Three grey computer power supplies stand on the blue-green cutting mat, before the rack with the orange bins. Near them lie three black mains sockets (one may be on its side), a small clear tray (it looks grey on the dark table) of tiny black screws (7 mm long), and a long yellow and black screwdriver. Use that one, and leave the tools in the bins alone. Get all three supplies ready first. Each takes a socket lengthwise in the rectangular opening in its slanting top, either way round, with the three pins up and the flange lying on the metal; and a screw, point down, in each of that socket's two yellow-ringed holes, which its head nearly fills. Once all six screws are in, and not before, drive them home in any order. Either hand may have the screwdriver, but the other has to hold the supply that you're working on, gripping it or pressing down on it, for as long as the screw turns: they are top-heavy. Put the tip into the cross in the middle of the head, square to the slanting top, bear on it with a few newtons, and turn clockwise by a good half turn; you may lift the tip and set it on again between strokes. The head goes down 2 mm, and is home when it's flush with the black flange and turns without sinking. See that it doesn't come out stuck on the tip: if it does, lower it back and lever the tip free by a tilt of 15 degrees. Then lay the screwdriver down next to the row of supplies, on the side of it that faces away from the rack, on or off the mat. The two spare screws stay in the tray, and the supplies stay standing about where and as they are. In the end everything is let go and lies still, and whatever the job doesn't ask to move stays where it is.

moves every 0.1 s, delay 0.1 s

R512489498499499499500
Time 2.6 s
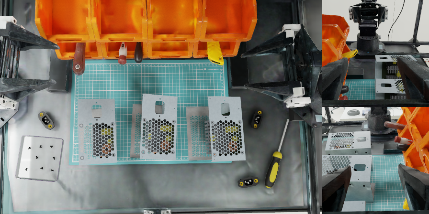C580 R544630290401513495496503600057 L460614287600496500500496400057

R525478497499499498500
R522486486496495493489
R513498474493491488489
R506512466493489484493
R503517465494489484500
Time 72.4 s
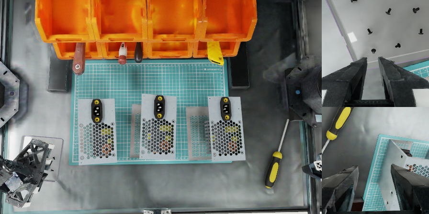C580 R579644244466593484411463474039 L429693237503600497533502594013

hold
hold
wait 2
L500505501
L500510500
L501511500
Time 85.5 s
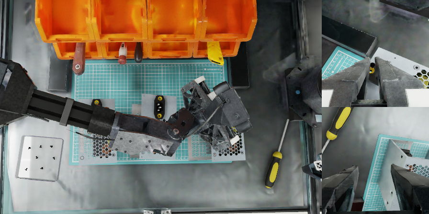C580 R579644244466593484411463474039 L544657281567558547551510415005

L499503501
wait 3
L499502500
L499503501
L498505500
L498505500
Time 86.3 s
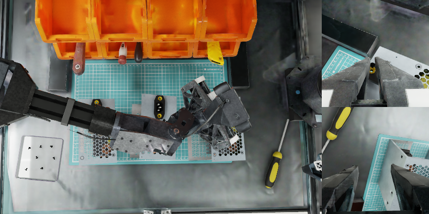C580 R579644244466593484411463474039 L543658281566558547550512414005

L498506501
L499505500
L499502500
hold
hold
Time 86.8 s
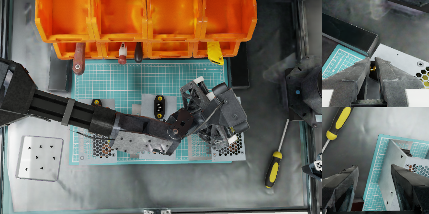C580 R579644244466593484411463474039 L543659281566558547551512415005

L500502500
hold
L499502500
hold
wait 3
L500500500500500500514
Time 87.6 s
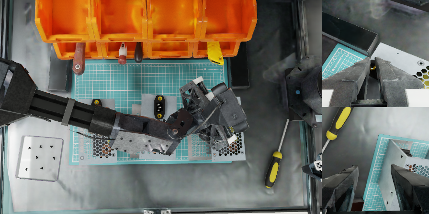C580 R579644244466593484411463474039 L543660281566558547551512415005

L500499500500500500507
hold
hold
hold
hold
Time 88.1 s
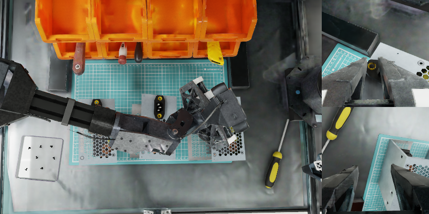C580 R579644244466593484411463474039 L543660281566558547551512415013

hold
L498493497
L495486494
L492486492
L492484491
L492484489
L492485490
L492485491
